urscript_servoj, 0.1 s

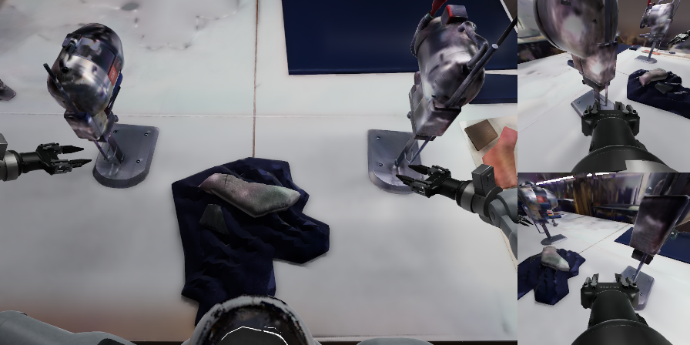R joints -66 -18 7 95 85 -4 -36, 513 -432 219, 67 48 -57, 59 -81 0, 49. L joints 130 19 -64 -54 -81 -5 67, 581 489 191, 52 -63 -57, -78 -63 0, 49. Camera 5 0 1101, 49 -2 -87, -1 -100 2
servoj([-1.1542, -0.3149, 0.1179, 1.6547, 1.4781, -0.0760, -0.6290]) # right
rq_move(132) # right
servoj([2.2711, 0.3312, -1.1109, -0.9381, -1.4127, -0.0936, 1.1701]) # left
rq_move(133) # left

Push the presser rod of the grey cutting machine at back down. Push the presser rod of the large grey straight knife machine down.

servoj([-1.1660, -0.3013, 0.1147, 1.5734, 1.4657, -0.0619, -0.6880]) # right
rq_move(134) # right
rq_move(134) # left
